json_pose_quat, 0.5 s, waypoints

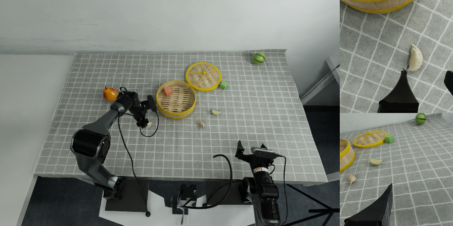R 169 -311 114, 91 -5 -40, -10 -99 -10, 100. L 305 189 81, 5 -12 -99, -93 -37 0, 56. Camera -114 32 942, 47 2 -88, 3 -100 -1
{"right": {"position": [0.169, -0.311, 0.114], "rotation": [0.015, -0.834, 0.070, -0.547], "gripper": 0.100}, "left": {"position": [0.305, 0.189, 0.081], "rotation": [0.037, 0.827, -0.558, 0.055], "gripper": 0.056}}

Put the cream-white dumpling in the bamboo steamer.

{"left": {"position": [0.314, 0.182, 0.022], "rotation": [0.036, 0.826, -0.560, 0.057], "gripper": 0.057}}
